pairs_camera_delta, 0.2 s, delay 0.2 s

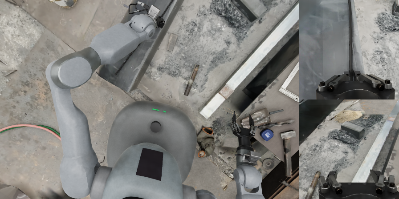R 459 74 935, 18 -84 51, 98 18 -5, 73. L 59 -432 994, 30 -49 82, 84 54 2, 7. Camera 1101, -8 14 -99

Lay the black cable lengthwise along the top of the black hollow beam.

R: position x=+0 y=+0 z=+0 rotation rx=+0.0 ry=-0.1 rz=+0.0 grip=+1 | L: position x=+3 y=+2 z=-1 rotation rx=-0.1 ry=+0.3 rz=+0.0 grip=-7
